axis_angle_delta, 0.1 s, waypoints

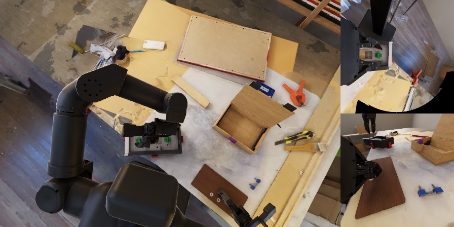R 140 -313 24, 42 57 -70, -41 -57 -71, 0. L 232 142 112, -19 47 -86, 92 40 2, 40. Camera 158 -38 957, 27 9 -96, 36 -93 1

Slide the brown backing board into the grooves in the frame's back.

right position: -1.4 0.5 -0.2; rotation: -0.09 0.98 0.16 0.5
left position: 0.0 0.0 0.0; rotation: -0.52 -0.81 -0.27 0.2; gripper: 4.0
